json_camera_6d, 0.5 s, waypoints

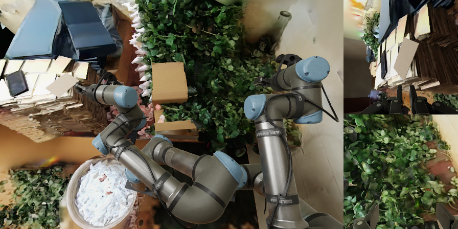R 431 -125 821, 11 0 99, 97 23 -10, 87. L -405 -102 798, -81 -15 56, 47 39 79, 14. Camera 1098, 0 -48 -88
{"right": {"position": [0.431, -0.125, 0.821], "rotation": [0.228, -0.973, -0.026, 0.968, 0.230, -0.102], "gripper": 0.087}, "left": {"position": [-0.405, -0.102, 0.798], "rotation": [0.334, -0.910, 0.245, 0.474, 0.387, 0.791], "gripper": 0.014}}

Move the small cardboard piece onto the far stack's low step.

{"right": {"position": [0.431, -0.125, 0.821], "rotation": [0.228, -0.973, -0.026, 0.968, 0.230, -0.102], "gripper": 0.087}, "left": {"position": [-0.469, -0.179, 0.805], "rotation": [0.328, -0.842, 0.428, 0.167, 0.497, 0.852], "gripper": 0.014}}
